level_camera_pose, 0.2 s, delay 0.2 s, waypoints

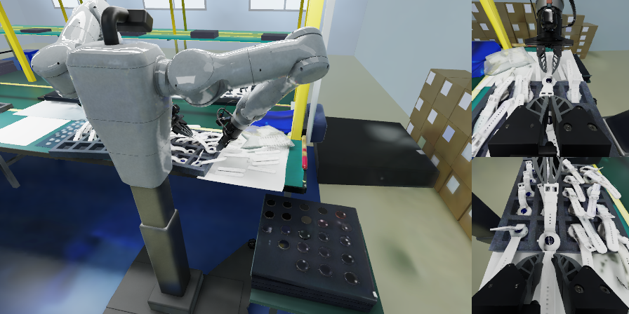R -69 557 893, -54 83 17, 30 1 95, 19. L -196 515 928, 78 58 -24, -29 0 -96, 0. Camera 612, 0 56 83, 100 0 0
R483639473446583517530501595019 L451629482578558476471500404000

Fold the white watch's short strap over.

R476640474458590512529501596000 L454627481577559477471500404000
